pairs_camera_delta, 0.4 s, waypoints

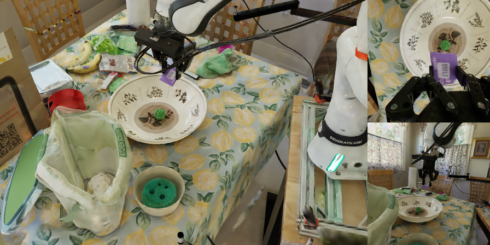R -37 -154 1211, -3 70 72, -84 -40 36, 47. Camera 977, 1 -69 -72

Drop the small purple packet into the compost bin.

position x=-41 y=+30 z=-72 rotation rx=+0.2 ry=+0.7 rz=-1.0 grip=-40
